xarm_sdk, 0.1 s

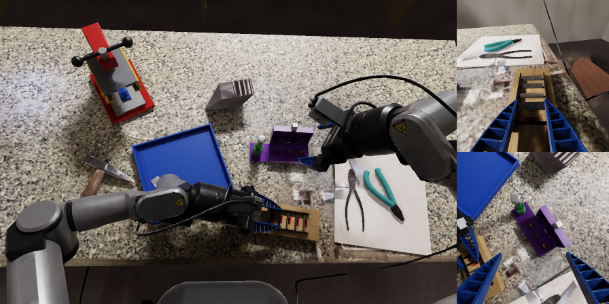R 432 -259 158, 24 36 -90, 83 -56 1, 97. L 275 -182 40, -15 -94 -31, -99 16 0, 39. Camera 156 -12 848, 34 -6 -94, -1 -100 6
right.set_servo_cartesian([432.4, -259.2, 158.3, 179.6, -25.6, 56.4])
right.set_gripper_position(806)
left.set_servo_cartesian([275.0, -182.4, 40.3, -179.8, -72.2, -99.3])
left.set_gripper_position(325)

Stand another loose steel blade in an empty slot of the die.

right.set_servo_cartesian([432.4, -259.1, 158.3, 179.6, -25.6, 56.4])
right.set_gripper_position(817)
left.set_gripper_position(437)
